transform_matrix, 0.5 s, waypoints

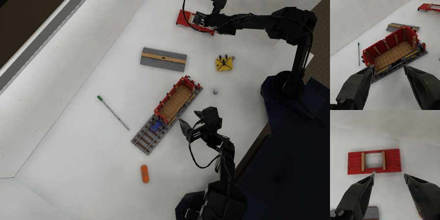R 407 -366 86, 20 -34 -92, -95 -29 -10, 69. L 234 25 155, 81 -19 -56, -42 -85 -32, 69. Camera 177 251 1280, 13 -17 -98, -80 -60 0
right matrix: 0.232 -0.951 0.202 0.407 -0.893 -0.291 -0.343 -0.366 0.385 -0.101 -0.917 0.086; gripper: 0.069
left matrix: 0.418 -0.420 0.806 0.234 -0.494 -0.849 -0.185 0.025 0.762 -0.321 -0.563 0.155; gripper: 0.069

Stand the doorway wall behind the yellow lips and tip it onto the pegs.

right matrix: 0.266 -0.936 0.231 0.410 -0.834 -0.344 -0.433 -0.393 0.484 -0.077 -0.872 0.052
left matrix: 0.418 -0.417 0.807 0.234 -0.492 -0.851 -0.185 0.025 0.764 -0.319 -0.561 0.155
